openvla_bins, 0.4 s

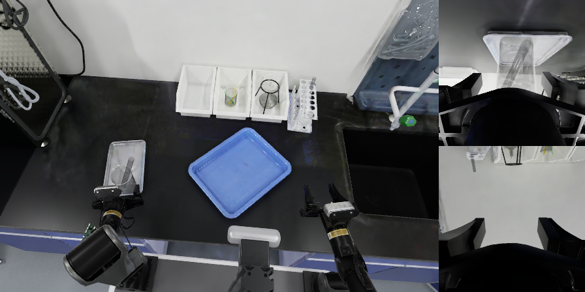R 301 128 808, -13 -80 58, -99 9 -11, 61. L -339 154 947, -8 -48 87, -100 8 -5, 86. Camera 975, 2 -53 -85

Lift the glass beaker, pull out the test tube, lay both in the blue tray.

94 118 125 129 99 104 141 128 116 150 128 129 127 255
